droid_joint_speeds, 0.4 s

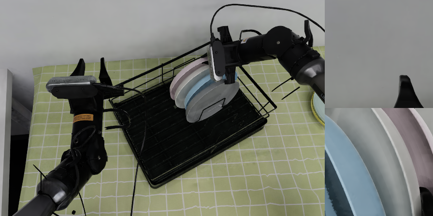R joints 14 115 -97 38 46 -113, 486 -90 185, 43 53 -73, 82 10 56, 10. L joints -24 84 -41 -34 -45 26, 422 197 281, 100 -3 -1, -3 -100 -2, 40. Camera 89 66 732, 42 -4 -91, -8 -100 0

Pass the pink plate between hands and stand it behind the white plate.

[0.00, -0.01, 0.00, 0.01, -0.01, 0.00, 0.75, 0.00, 0.00, 0.00, 0.00, 0.00, 0.00, 0.61]
